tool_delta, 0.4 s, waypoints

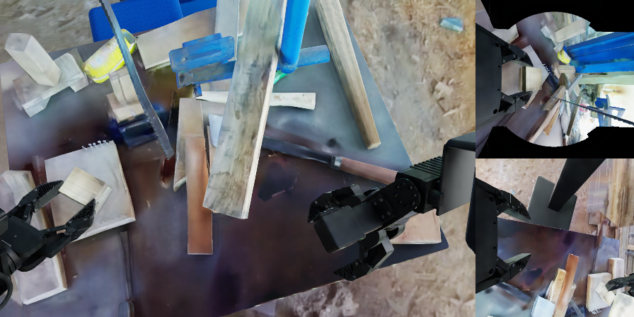R 142 719 125, -34 93 -15, -40 0 92, 87. L -293 755 217, 43 50 75, 87 0 -49, 69. Camera 817, 0 93 36, 100 0 0

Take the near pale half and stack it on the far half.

R500500500500500500501 L500500487500500500519
